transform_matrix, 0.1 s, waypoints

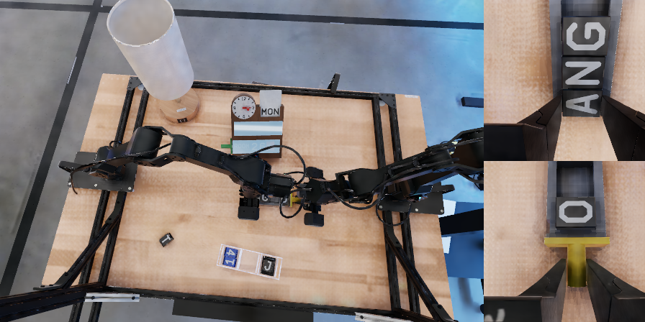R -44 -146 16, 0 50 -86, 100 -1 0, 14. L -43 16 25, 0 -1 -100, -100 1 0, 31. Camera -241 29 905, 34 2 -94, 7 -100 0
right matrix: 0.006 1.000 0.005 -0.044 0.865 -0.007 0.502 -0.146 0.502 0.001 -0.865 0.016; gripper: 0.014
left matrix: -0.008 -1.000 -0.001 -0.043 -1.000 0.008 -0.008 0.016 0.008 0.001 -1.000 0.025; gripper: 0.031

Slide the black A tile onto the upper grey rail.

right matrix: -0.001 1.000 0.006 -0.045 0.866 -0.003 0.500 -0.146 0.500 0.006 -0.866 0.017; gripper: 0.000
left matrix: -0.007 -1.000 -0.003 -0.043 -1.000 0.007 -0.015 0.012 0.015 0.003 -1.000 0.025; gripper: 0.000
